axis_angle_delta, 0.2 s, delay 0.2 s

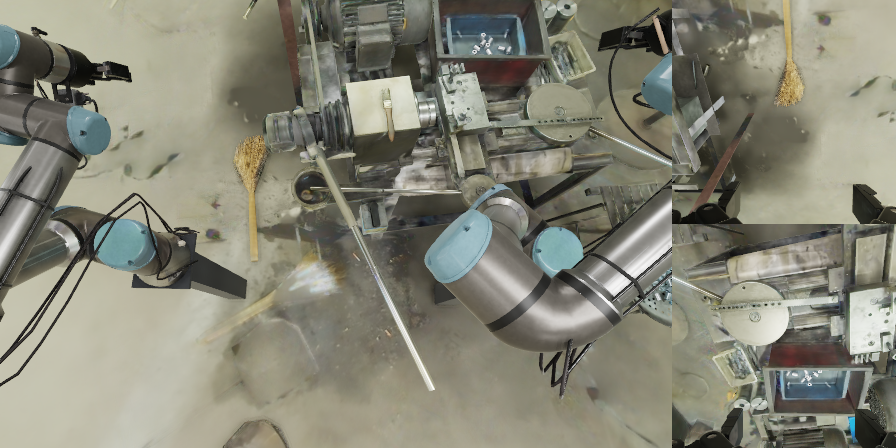R 373 -554 1235, 51 -2 -86, 1 100 -2, 88. L 380 547 1095, 44 -7 -89, -4 99 -10, 88. Camera -184 -7 1885, 27 2 -96, 3 -100 -1

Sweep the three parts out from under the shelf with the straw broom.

left position: -0.3 -0.5 -19.9; rotation: -0.70 0.61 0.39 9.4
